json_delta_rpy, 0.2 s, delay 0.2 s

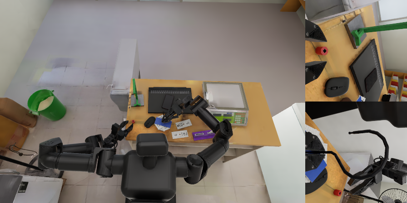R 349 -82 100, -55 73 -41, 80 60 0, 5. L 333 175 59, 76 -44 -47, -50 -87 0, 39. Camera -115 -23 1255, 48 2 -88, 4 -100 0

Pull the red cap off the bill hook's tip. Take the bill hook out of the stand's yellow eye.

{"right": {"position": {"x": 0.8, "y": 0.0, "z": 3.3}, "grip": 0.00}, "left": {"grip": 0.39}}
